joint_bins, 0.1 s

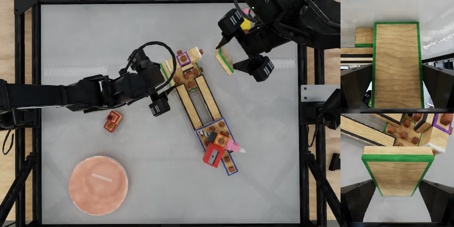R joints -40 87 55 -36 -24 100, 157 -159 112, -10 51 -86, 73 62 29, 63. L joints 10 110 47 25 -13 -9, 110 4 66, 34 -74 -57, 91 41 1, 63. Camera -5 -6 716, 1 1 -100, -1 -100 -1

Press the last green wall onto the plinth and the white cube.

122 138 124 145 110 141 73 128 128 128 128 128 128 72
